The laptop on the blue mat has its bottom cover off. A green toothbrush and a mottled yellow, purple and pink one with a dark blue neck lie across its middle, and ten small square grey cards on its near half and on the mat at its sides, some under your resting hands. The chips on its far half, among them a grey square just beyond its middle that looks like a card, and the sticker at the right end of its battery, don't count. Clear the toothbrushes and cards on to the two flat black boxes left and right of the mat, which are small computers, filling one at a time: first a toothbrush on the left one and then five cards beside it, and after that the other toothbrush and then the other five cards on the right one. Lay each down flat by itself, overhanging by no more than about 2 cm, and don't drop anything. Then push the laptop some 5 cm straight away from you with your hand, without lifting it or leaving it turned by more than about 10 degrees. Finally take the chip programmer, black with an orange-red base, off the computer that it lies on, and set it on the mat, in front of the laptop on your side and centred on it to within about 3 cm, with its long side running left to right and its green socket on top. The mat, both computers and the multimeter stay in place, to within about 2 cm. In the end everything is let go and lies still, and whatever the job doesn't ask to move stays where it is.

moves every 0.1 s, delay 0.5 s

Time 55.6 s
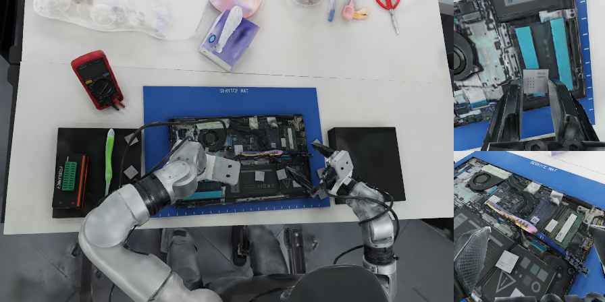C574 R581695292437544565574508567087e617680219 L521699279527596496484500401021e481642249

L467498512501495500490
L459498514501493500490
L458497514501493500490
L459497514501494500490
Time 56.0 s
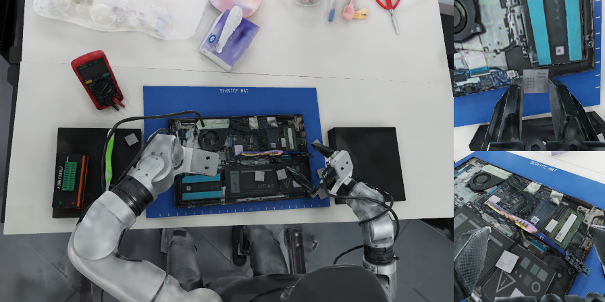C574 R581695292437544565574508567087e617680219 L510700282527596497490500401021e478641246

L466496512501495500490
L472499511501496499490
L477501509501497499490
L479501508502497499490
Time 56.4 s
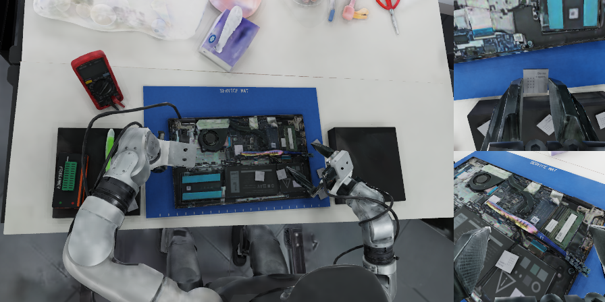C574 R581695292437544565574508567087e617680219 L499700285527596498495499400021e476642244

L484499506
L489502505
L492504504
L493505503
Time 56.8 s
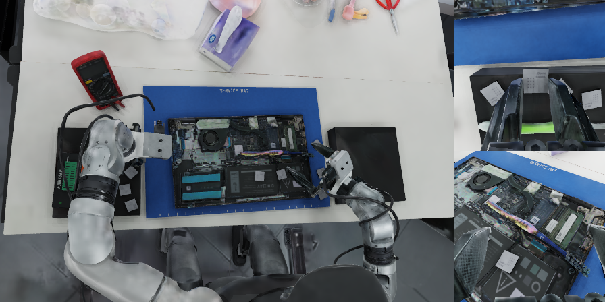C574 R581695292437544565574508567087e617680219 L488700289527596499500499400021e476643244

L493505502501498500490
L494504502
L495504502
L496505502
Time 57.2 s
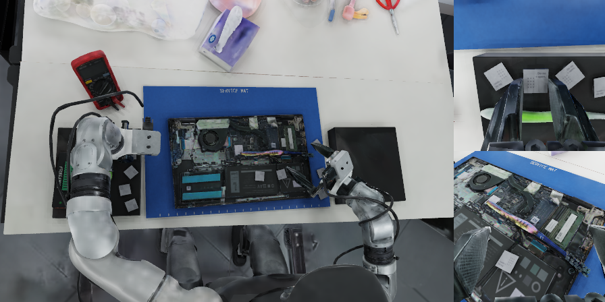C574 R581695292437544565574508567087e617680219 L483702290527596501502500400021e478645246

L497503502501499500514
L497500502501499500514
L498499501500499500512
L498499501
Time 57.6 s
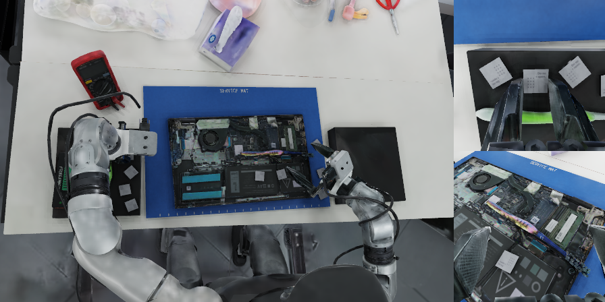C574 R581695292437544565574508567087e617680219 L482704290527596500502499400021e478647246

L498499501
L498499501
hold
hold
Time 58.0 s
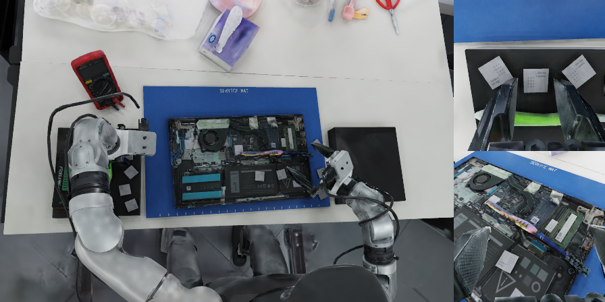C574 R581695292437544565574508567087e617680219 L481705290527596500502500400033e479648247

hold
hold
hold
R496502501499494496460 L500490500
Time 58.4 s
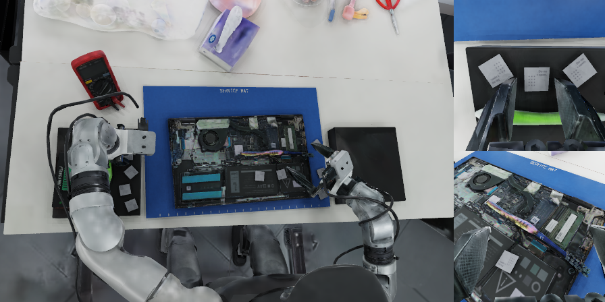C574 R581695292437544565574508567087e617680219 L481705291527596500503500400034e479648247

R492504502497489491460 L500481500
R491507502496485488469 L498472498
R492509501495484487488 L496468496
R493510500494484487500 L493469494
R492508501495484487500 L493473494
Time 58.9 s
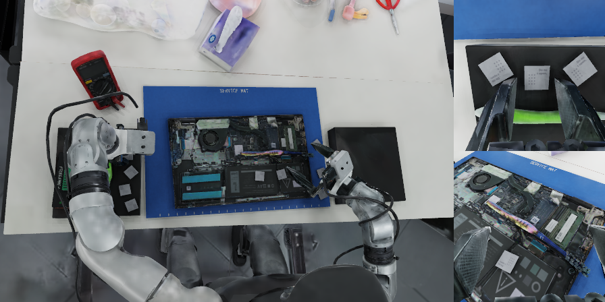C574 R581694292437544564574507567080e618679220 L481705291527596501503500400034e479647247

R493508500495484487500 L493479494
R495508500495484487500 L494482495
R495508500495484487500 L496489497
R496507502495485487500 L499493500
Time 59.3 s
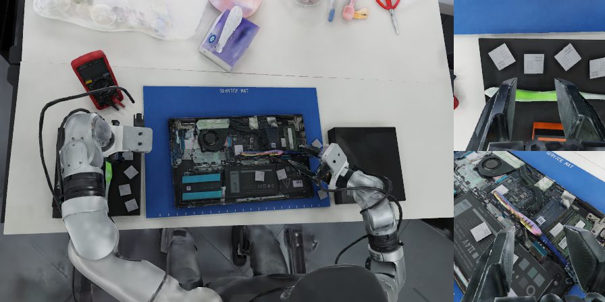C574 R578695293433554551561500579043e620675228 L479696290525597501503500400034e477643245

R496508501495485487500 L501497501
R497507502495485486500 L501497501
R496507502496485486500 L502498501e501493500
R496506503496484486500 L502498501e501493500
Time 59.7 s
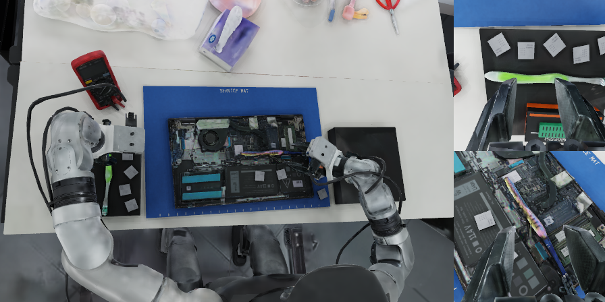C574 R575697293434566535543496590042e621669237 L476689288526597500503499400034e476640243

R496507502496486488500
R496506503497487489500 L498503498
R497505503498490491500
R497504504498491491500 L500498501
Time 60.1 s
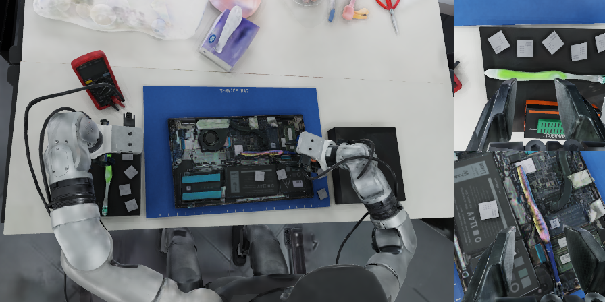C574 R572698294439577518524495597042e619664245 L476688288526597500503500400034e476639243

R497502504499491492500
R497501504499494494500
R500500504500497496500
R501498504e499493503
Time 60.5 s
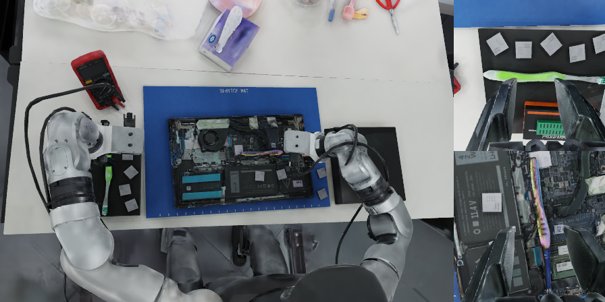C574 R570700294448585505505498600042e614661252 L476688287527596500503499400034e476638243

R501496505e501493502
R499496503
R499496504
R499496504
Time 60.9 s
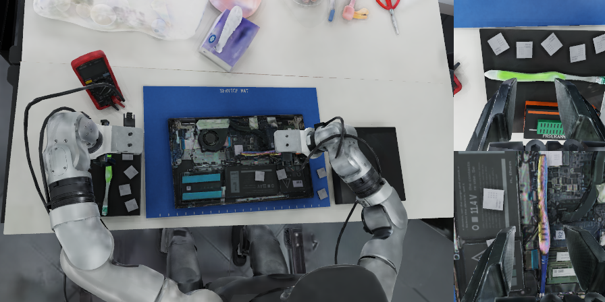C574 R568702294455589497495501600042e611659255 L476688287527596500503499400034e476638243

R500497503
R499498501
hold
hold
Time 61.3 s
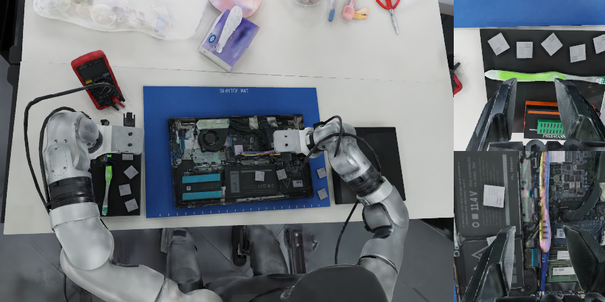C574 R569702294457590496494501600042e611658256 L476688287527596500503499400034e476638243

hold
hold
R500508501
R500514502
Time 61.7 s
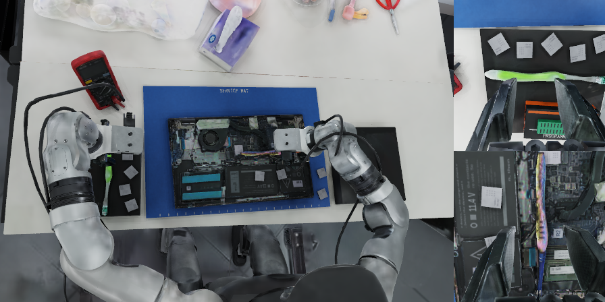C574 R568701294457590497495500600042e610658256 L476688287527596500503499400034e476638243

R500516502500499500500
R502516501
R502514500
R502513500
R501512500
R501510500
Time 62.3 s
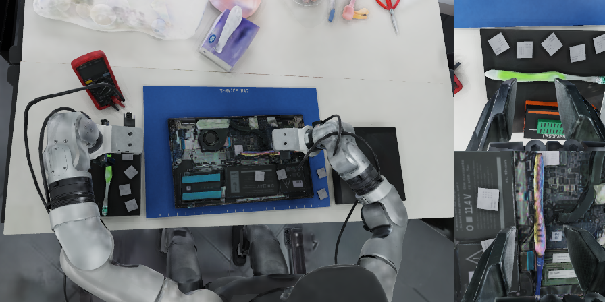C574 R568703295456590498494500600042e610658256 L476688287527596500503499400034e476638243

R502511499
R502511499
R501510498
R501507499500499499460
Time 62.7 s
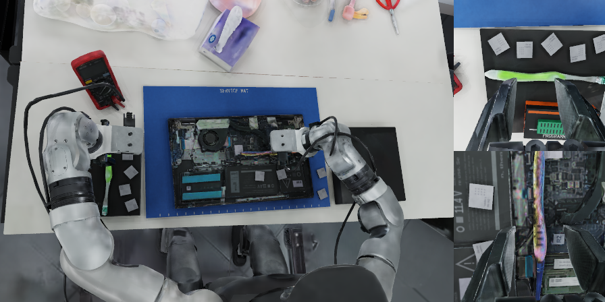C574 R568707295456590498494500600042e609660256 L476688287527596500503499400034e476638243

R501505499500499500460
R501504498499499500473
R501503498499500499486
R502504498499500499486
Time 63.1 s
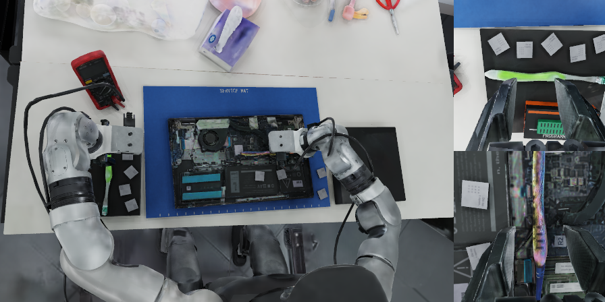C574 R568709296456590498494500600042e609661256 L476688287527596500503499400034e476638243

R501504498499500499486
R501503498
R502503498
R501503498
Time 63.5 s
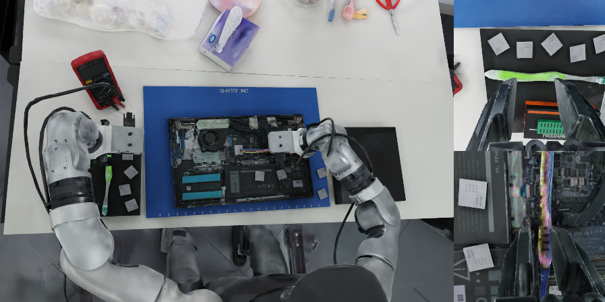C574 R568710296455589498493499600015e609661256 L476688287527596500503499400034e476638243

R501503498
R502503499
R502503498
R501503498
R502503499
R502492498499502499490
R502481498499503499490
R508472499500509500490
R512466501501513502490
R523474500501518502490
R528483499500520502490
R530490499500521502490
R530492500501522502490
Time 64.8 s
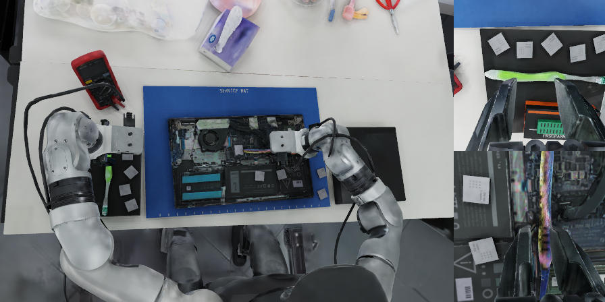C574 R570708295458591499497500600015e610660255 L476688287527596500503499400034e476638243

R530493500502522502490
R530494501502522501490
R529493502502522501490
R529493502502522501490
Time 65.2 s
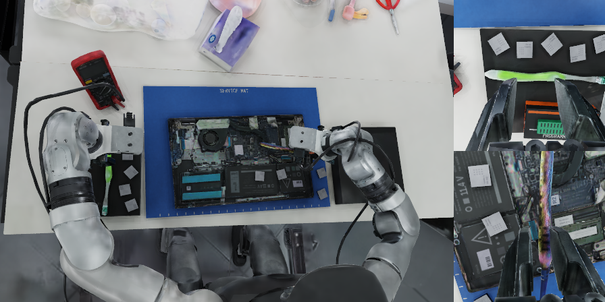C574 R579701295458591507518501598015e616657251 L476688287527596500503499400034e476638243

R530494501502523501490
R530494501502523501490
R530494501501523501490
R530493502502523501490
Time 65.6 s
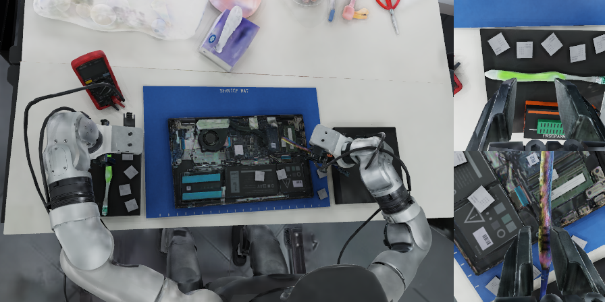C574 R590700294462591518544500590015e622657245 L476688287527596500503499400034e476638243

R532494502501523501490
R534494501501523500490
R535495501501523500490
R535495500501524500490
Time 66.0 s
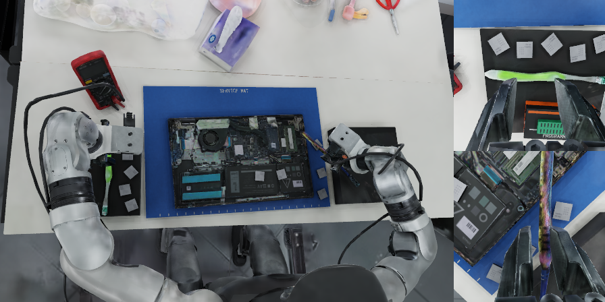C574 R601700294468590528567500575015e624657241 L476688287527596500503499400034e476638243

R537495500501524500490
R537496499501524500490e503496496
R540497499501523500490e504494496
R538497498500521501490
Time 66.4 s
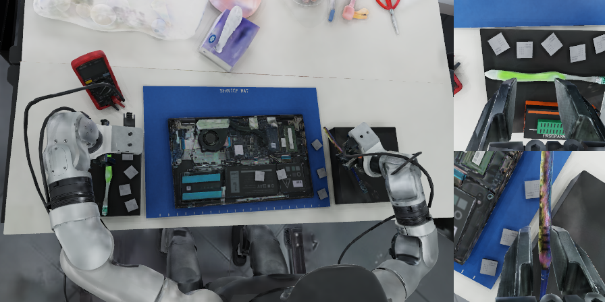C574 R611699294476590536584500554015e625658239 L476688287527596500503499400034e476638243

R529498499500515500490
R523501500501512500490
R520504500501510499490
R520506500501509499490
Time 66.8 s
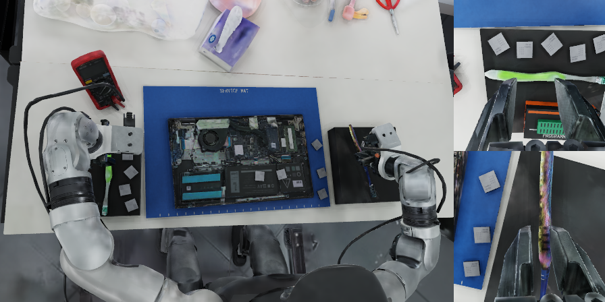C574 R624699294488590542596499529015e626659237 L476688287527596500503499400034e476638243

R516504500501506499490
R511505500501503499490
R507506500
R506507500
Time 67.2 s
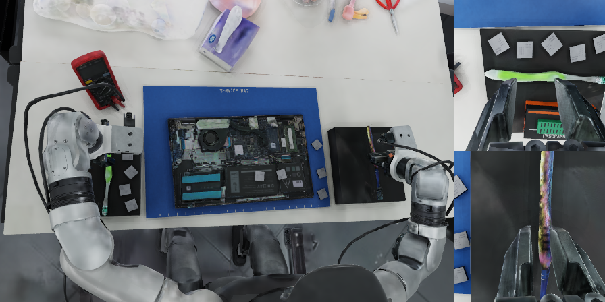C574 R632699294494590542599501511015e626658237 L476688287527596500503499400034e476638243

R506506500
R506505501
R505505500
R504505500
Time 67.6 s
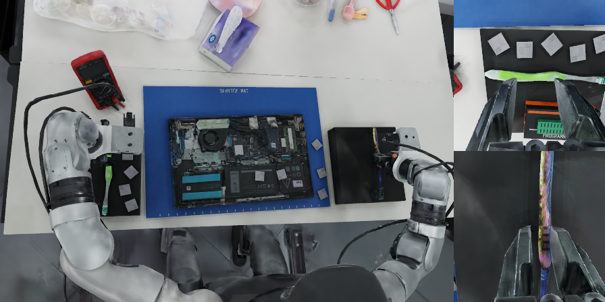C574 R636702294497590543600501504015e626659237 L476688287527596500503499400034e476638243

R504503500500500498521e502497497
R503502499500501499521e502496498
R501502498500500500517
R500502499
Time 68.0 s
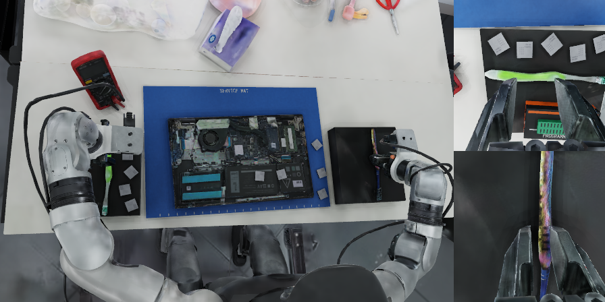C574 R637705294497590543600501504015e626660237 L476688287527596500503499400034e476638243

R501501498
R501502498
R501502498
R501501498
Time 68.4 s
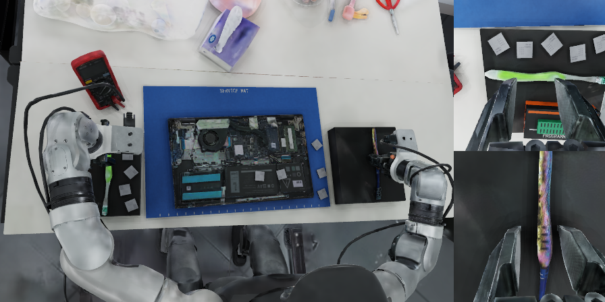C574 R638705294498590544600500504033e626660237 L476688287527596500503499400034e476638243

R501501498
R500501498
R500501498
R500501498
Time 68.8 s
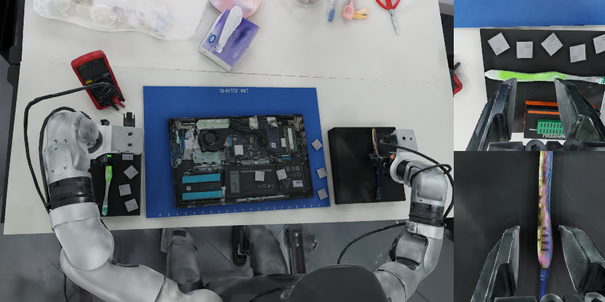C574 R638705294498589545600500504035e626659237 L476688287527596500503499400034e476638243

hold
hold
R498491499499499500506
R495482498499497500506
R485479499500489499500
